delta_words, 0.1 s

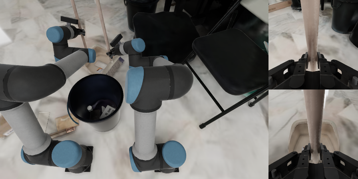R -154 776 752, -67 62 40, 50 -3 87, 18. L -343 685 856, 15 56 81, 97 7 -23, 19. Camera 992, 2 86 51, 100 -2 0

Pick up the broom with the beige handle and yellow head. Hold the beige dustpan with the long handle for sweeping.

R left 14 up 1 away 9 tipaway 0 close 18 L right 0 close 19
